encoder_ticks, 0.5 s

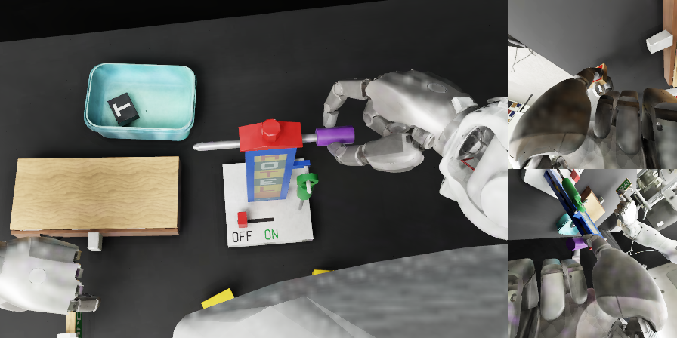R joints 119 -54 -48 118 -61 -30 -18, 416 -78 247, 7 61 -79, -99 11 0, 17, tips -42 -83 195, -42 -108 196, -24 -79 96, -4 -83 91, 16 -88 80. L joints 109 -43 -73 80 -131 -56 30, 302 290 64, -4 -5 -100, -2 -100 5, 9, tips -39 85 192, -41 102 192, -25 76 99, -5 79 94, 14 82 84. Camera 191 54 871, 31 -5 -95, -17 -99 0
3400,1438,1504,3391,1354,1706,1842,17,-42,-83,195,-42,-108,196,-24,-79,96,-4,-83,91,16,-88,80,3289,1559,1213,2955,554,1412,2393,9,-39,85,192,-41,102,192,-25,76,99,-5,79,94,14,82,84

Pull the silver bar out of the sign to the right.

3405,1426,1499,3391,1350,1712,1851,9,-43,-82,195,-42,-108,196,-24,-79,96,-4,-83,91,16,-88,80,3289,1559,1213,2955,554,1412,2393,6,-39,85,192,-41,102,192,-25,76,99,-5,79,94,14,82,84
